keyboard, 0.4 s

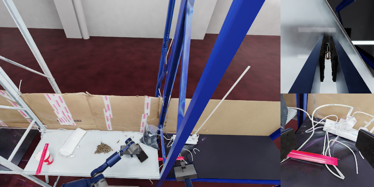R 349 1154 428, 2 37 93, 96 -27 9, 86. L -42 1268 485, 6 100 6, 100 -6 0, 6. Camera 1281, 2 71 70, 100 -2 0

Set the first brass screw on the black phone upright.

L> r6 x6
